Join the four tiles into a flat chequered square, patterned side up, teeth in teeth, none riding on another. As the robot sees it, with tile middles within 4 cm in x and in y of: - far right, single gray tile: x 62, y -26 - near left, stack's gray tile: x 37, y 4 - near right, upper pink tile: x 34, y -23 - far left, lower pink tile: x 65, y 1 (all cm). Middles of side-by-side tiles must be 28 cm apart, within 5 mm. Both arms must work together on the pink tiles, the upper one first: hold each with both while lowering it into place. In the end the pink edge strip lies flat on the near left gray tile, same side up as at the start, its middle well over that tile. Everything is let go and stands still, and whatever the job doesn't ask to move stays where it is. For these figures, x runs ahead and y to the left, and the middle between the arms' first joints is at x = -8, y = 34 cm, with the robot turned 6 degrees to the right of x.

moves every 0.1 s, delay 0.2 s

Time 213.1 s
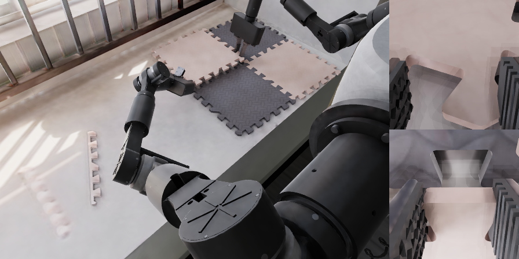C550 R547696526481597484562499421025e620644477 L493694480544556570585501447034e470638344

hold
L501500500500500500473
L501500500500500500473
L500500500500500500489
L500500500500500500492
L500500500500500500492
L500500500500500500492
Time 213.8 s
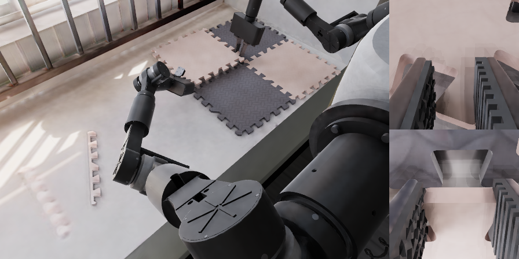C550 R547696526481597485561499421025e620644477 L493694480544556570585500447015e470638344

R500502500 L501501500
R501504500 L501502500
R502504500 L502502500
R501503500500499501490 L502502500500499500490
R501503501 L501502500
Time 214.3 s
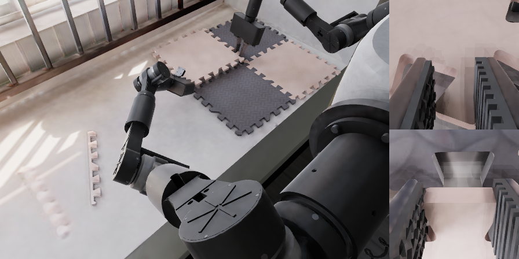C550 R547697526481597485561500421025e620644477 L494695480544556570585501447015e470638344

R501503500 L501503499
R501503500 L501503500501500501490
R501503500 L500502500
R501502500 L500501499
R500502500 L500502500
